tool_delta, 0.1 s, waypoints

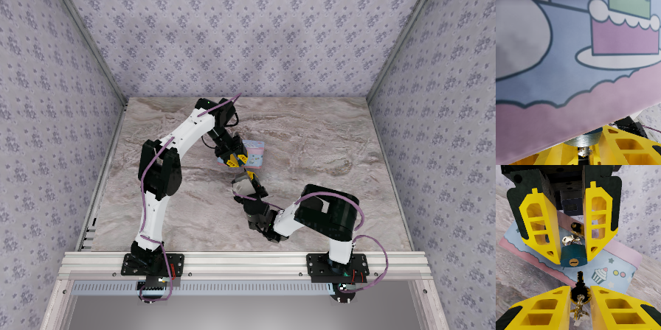R -5 822 438, -19 8 98, 90 -38 21, 13. L -26 818 490, 52 80 -32, 86 -46 24, 25. Camera 945, 0 86 50, 100 0 0

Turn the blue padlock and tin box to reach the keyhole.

R499497500502501499487 L502499501501501501490
